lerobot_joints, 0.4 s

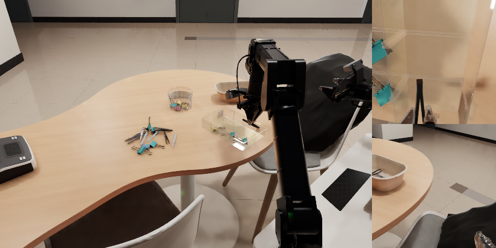R joints 7 2 0 -3 12 -2, 248 -315 132, 99 -9 -13, -8 -99 6, 88. L joints -44 144 140 -91 -4 -43, 348 2 58, -3 11 -99, 1 -99 -11, 9. Camera -119 709 565, 63 -56 -53, -66 -75 0
{"right_j1.pos": 6.8, "right_j2.pos": 2.3, "right_j3.pos": 0.4, "right_j4.pos": -3.0, "right_j5.pos": 11.5, "right_j6.pos": -2.2, "right_grip.pos": 100, "left_j1.pos": -43.8, "left_j2.pos": 143.6, "left_j3.pos": 139.8, "left_j4.pos": -91.0, "left_j5.pos": -4.4, "left_j6.pos": -43.0, "left_grip.pos": 10}

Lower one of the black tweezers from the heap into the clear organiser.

{"right_j1.pos": 6.8, "right_j2.pos": 2.3, "right_j3.pos": 0.4, "right_j4.pos": -3.0, "right_j5.pos": 11.5, "right_j6.pos": -2.2, "right_grip.pos": 100, "left_j1.pos": -44.1, "left_j2.pos": 145.0, "left_j3.pos": 136.6, "left_j4.pos": -87.2, "left_j5.pos": -6.3, "left_j6.pos": -43.2, "left_grip.pos": 0}
